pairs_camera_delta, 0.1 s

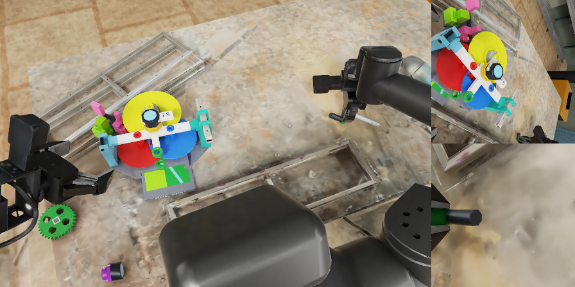R 418 -88 1009, 12 53 84, 11 -84 52, 20. L -237 28 626, 43 -30 85, 85 46 -27, 106. Camera 877, 0 -52 -86

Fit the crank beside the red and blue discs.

R: position x=-23 y=+9 z=-25 rotation rx=+0.0 ry=-2.3 rz=+0.4 grip=-20 | L: grip=+1
